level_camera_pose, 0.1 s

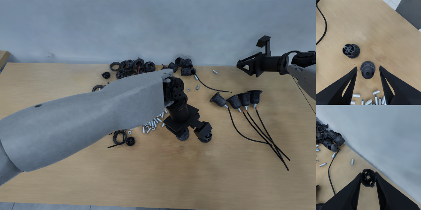R 371 506 437, -52 63 57, 78 8 63, 35. L 99 507 128, 35 86 -37, -73 1 -68, 57. Base. Head 0 62. Camera 573, -1 91 42, 100 1 0
R593627359448563557578508563035 L525627282535586463427501432057 B500500500 E500500

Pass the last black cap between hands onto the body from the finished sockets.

R591623355439557555575519563024 L526619286542584467430507429057
